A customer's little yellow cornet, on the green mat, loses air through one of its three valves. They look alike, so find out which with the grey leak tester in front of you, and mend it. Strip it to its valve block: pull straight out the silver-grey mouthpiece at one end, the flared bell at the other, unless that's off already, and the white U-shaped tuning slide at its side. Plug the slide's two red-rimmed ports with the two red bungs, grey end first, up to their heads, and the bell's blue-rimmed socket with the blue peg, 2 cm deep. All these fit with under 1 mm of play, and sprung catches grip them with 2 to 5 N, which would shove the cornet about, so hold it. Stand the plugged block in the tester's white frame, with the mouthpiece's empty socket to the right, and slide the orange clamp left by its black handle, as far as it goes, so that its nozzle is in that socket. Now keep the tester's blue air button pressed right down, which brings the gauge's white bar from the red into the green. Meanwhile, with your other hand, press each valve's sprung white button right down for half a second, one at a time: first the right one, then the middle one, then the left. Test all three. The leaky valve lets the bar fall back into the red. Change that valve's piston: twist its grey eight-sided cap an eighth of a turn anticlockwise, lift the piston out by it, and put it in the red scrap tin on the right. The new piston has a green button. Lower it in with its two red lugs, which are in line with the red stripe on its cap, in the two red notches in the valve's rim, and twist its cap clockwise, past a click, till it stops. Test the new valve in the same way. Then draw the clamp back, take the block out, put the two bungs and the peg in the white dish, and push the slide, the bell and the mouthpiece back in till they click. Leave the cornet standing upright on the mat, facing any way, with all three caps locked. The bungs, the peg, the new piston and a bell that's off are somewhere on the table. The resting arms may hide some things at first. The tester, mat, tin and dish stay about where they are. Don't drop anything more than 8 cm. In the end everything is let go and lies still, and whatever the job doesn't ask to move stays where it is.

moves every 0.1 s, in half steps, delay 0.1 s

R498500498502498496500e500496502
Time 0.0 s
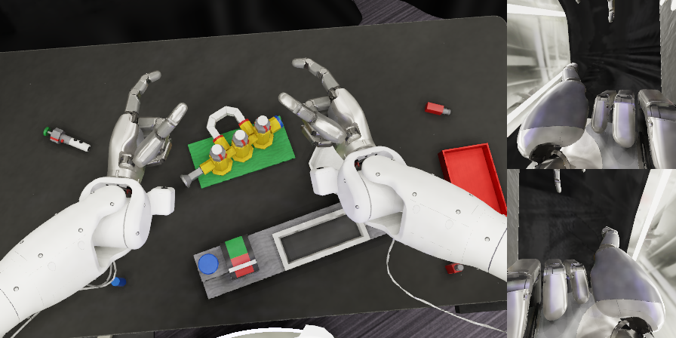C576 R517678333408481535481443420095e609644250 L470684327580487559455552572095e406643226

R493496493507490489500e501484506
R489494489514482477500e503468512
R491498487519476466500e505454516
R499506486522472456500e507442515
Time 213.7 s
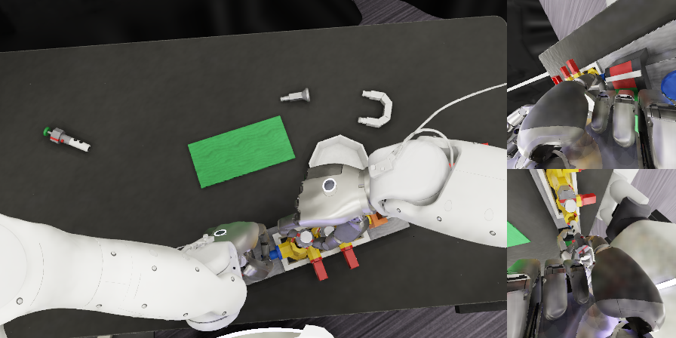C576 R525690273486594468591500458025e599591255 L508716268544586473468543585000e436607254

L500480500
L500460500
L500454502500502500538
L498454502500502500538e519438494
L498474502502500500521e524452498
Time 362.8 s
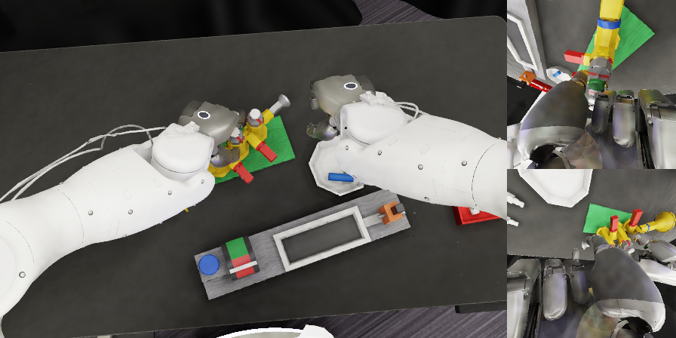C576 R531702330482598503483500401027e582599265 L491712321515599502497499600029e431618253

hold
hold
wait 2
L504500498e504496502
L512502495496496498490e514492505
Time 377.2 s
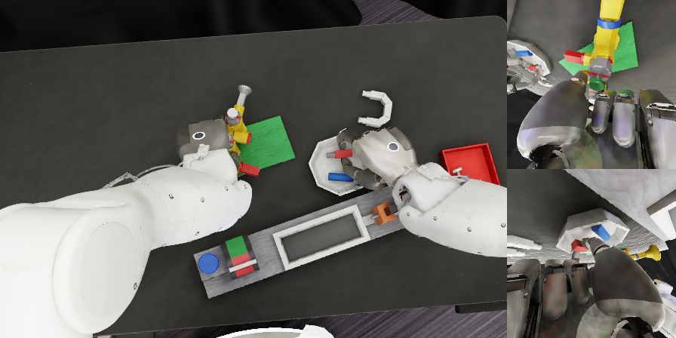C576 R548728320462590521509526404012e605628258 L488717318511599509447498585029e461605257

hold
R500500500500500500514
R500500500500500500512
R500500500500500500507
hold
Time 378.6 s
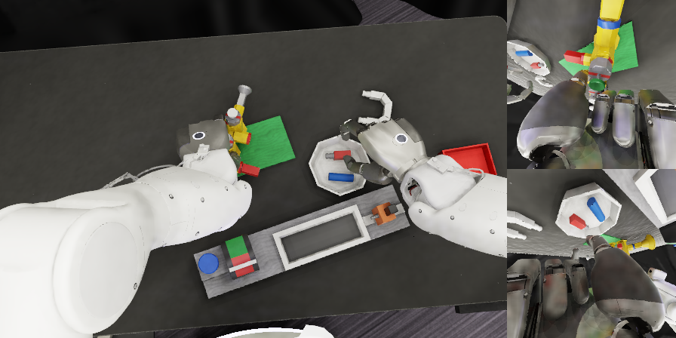C576 R548717320461590520509526404027e610620254 L488717318511599509447498585029e461605257

hold
R500470500
R500440500
R502462502
R502492502
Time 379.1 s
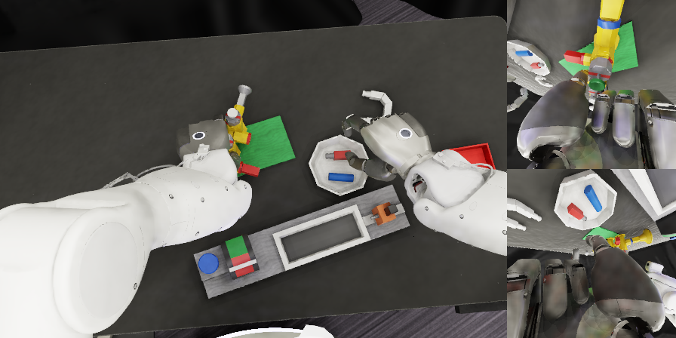C576 R548709320461590520509526404027e612616253 L488717318511599509447498585029e461605257

hold
hold
R494500499e496498504
R476496502498504504500e485494513
R453492504495506508500e468490523
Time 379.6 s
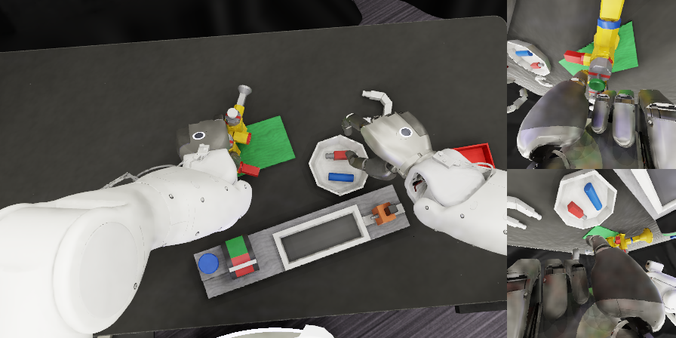C576 R546709320461590520507525403027e610615254 L488717318511599509447498585029e461605257

R435492504491508507500e453486532
R422492501489510507500e440482539
R414494494488512505500e428478540
R415498486486514503500e418476537
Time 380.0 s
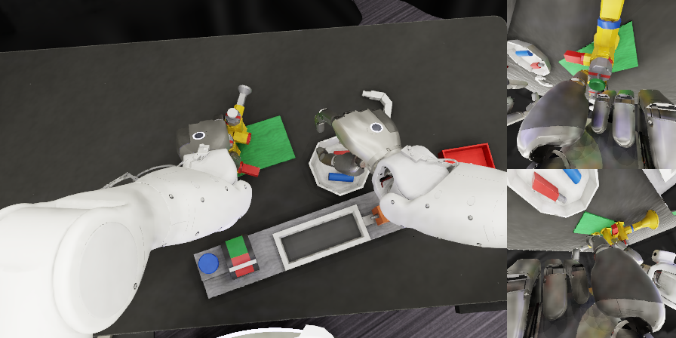C576 R529707320457589516498517401027e598611261 L488717318511599509447498585029e461605257

R418504479486514503500e413476532
R426510473486516499500e409478526
R437512468486516495500e410478518
R447514465488516495500e415480511
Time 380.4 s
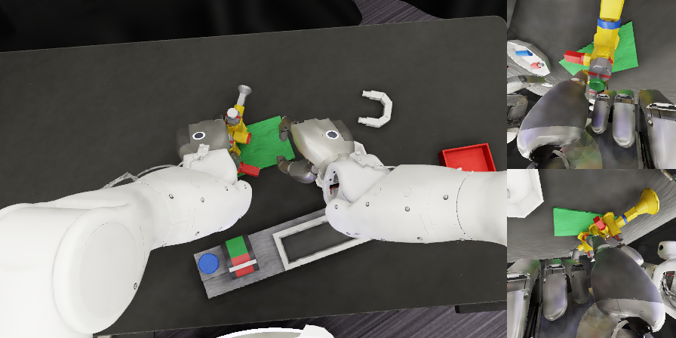C576 R514709315460591511485505401027e580607267 L488717318511599509447498585029e461605257

R459514466491514493500e423484505
R470514471491512491500e438486501
R482510478495510493500e454490500
R491506485498504496500e474494498
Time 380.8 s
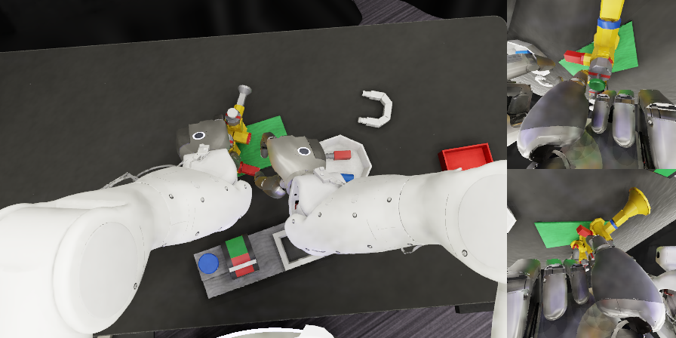C576 R507712309465593509475500403027e566604268 L488717318511599509447498585029e461605257

R497502494e490498499
hold
hold
hold
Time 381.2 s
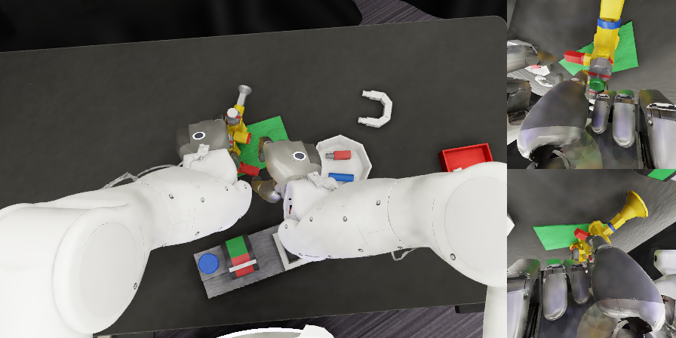C576 R506712308466594509475500403027e563606268 L488717318511599509447498585029e461605257

hold
R492520505e494522503
R475560512e479562510
R471568506498498500500e475568508
R486534497e488530503
R496506498
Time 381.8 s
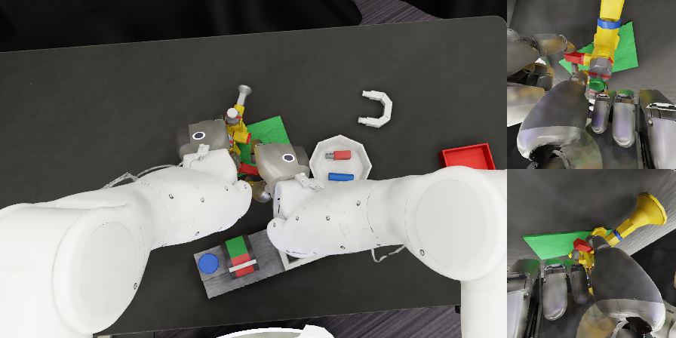C576 R502723309466594508475500403027e561613269 L488717318511599509447498585029e461605257

hold
hold
hold
R500500500500500500471
R500500500500500500471
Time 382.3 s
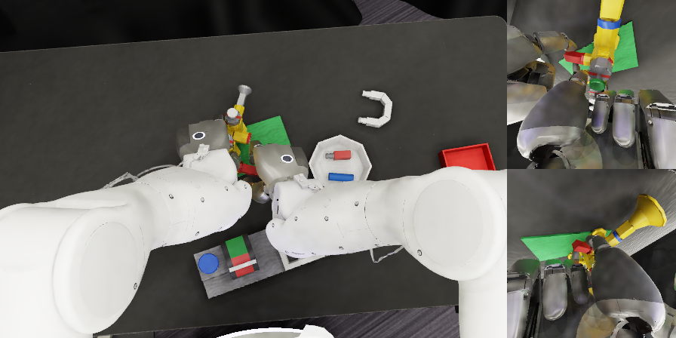C576 R502722309466594508475500403012e560613269 L488717318511599509447498585029e461605257

R500500500500500500491
R500500500500500500491
R500500500500500500491
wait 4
R506500499
R510500497
R510500497
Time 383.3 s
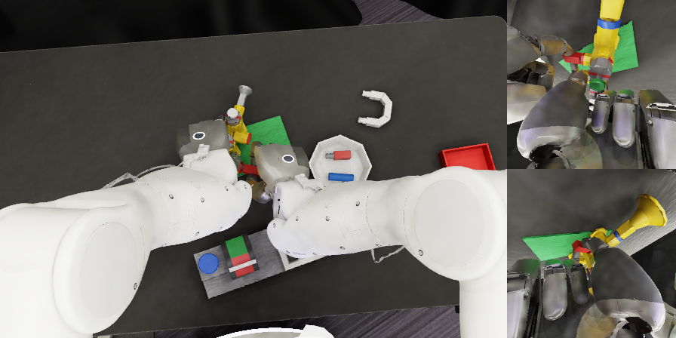C576 R503722309466594508475500403012e561613269 L488717318511599509447498585029e461605257

R510500497
R508500497
R508500499
R508500499
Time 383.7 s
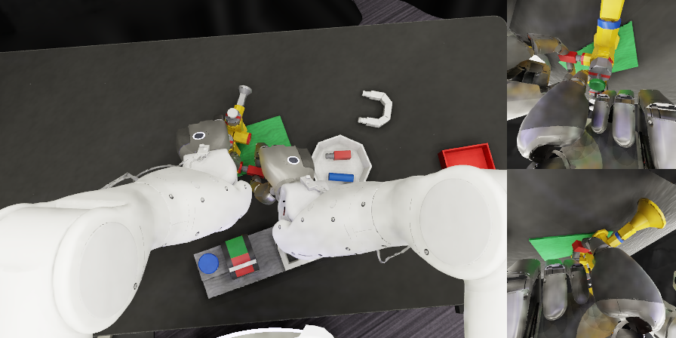C576 R505722309466594508475500403012e562613269 L488717318511599509447498585029e461605257

R508500499
R506498499
R506498499
R506500499
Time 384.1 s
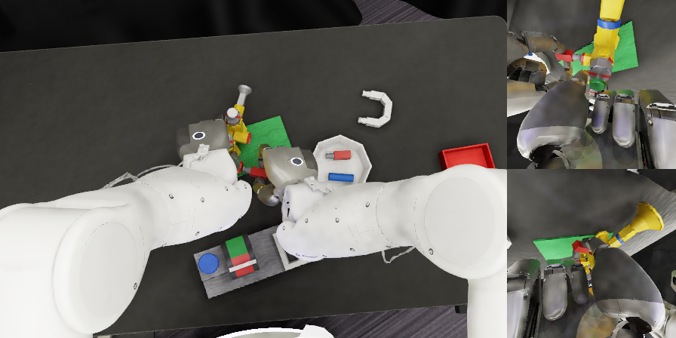C576 R507722308466594508475500403012e563612269 L488717319511599509447498585029e461605257

R508500499
R508500501
R508498501
R508498499e496492500
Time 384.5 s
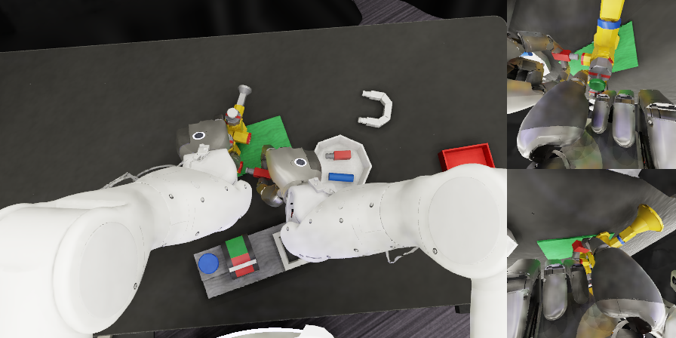C576 R508723308466594508475500403012e564612269 L488717318511599509447498585029e461605257

R506500499e494494499
hold
hold
hold
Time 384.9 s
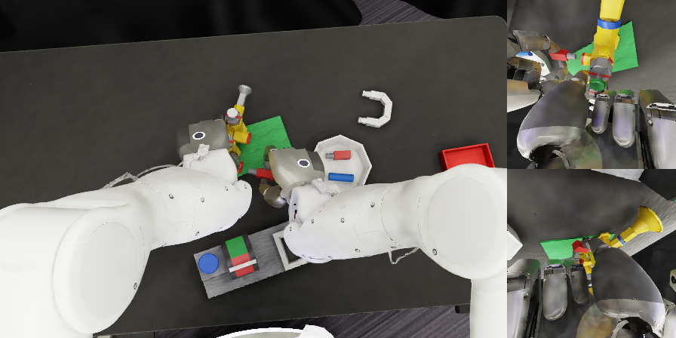C576 R509723307466594508475500403012e564609269 L488717318511599509447498585029e461605257

hold
R500468502
R500440500
R502432502
R502432502
R500462502
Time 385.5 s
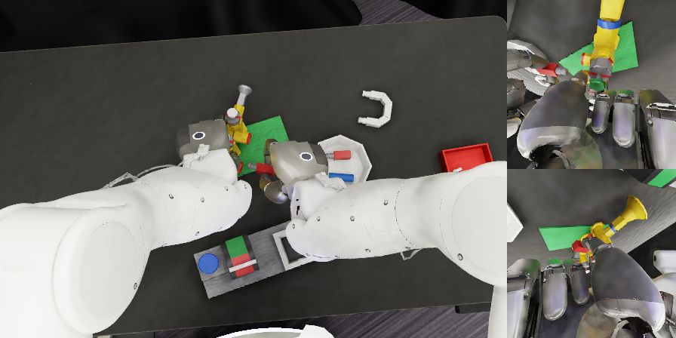C576 R509708307466594508476500403012e566601267 L488717318511599509447498585029e461605257

R500492502
hold
hold
R505500507500496502491e512504501
R520502524503488506491e540514502
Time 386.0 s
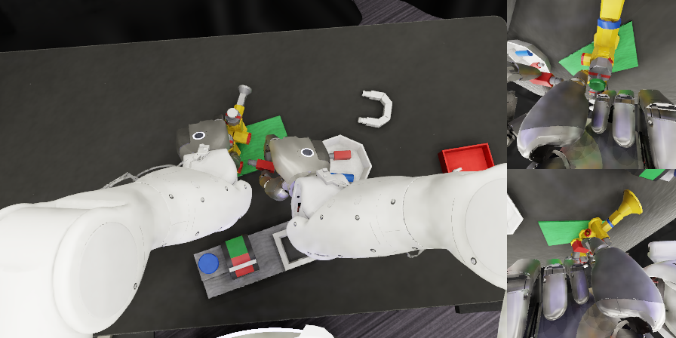C576 R509707308465593508477500403012e570599267 L488717318511599509447498585029e461605257

R547508540505482507491e570526502
R576520545504476504491e593536496
R605532535502474502491e604542485
R627542515500476500491e605542475
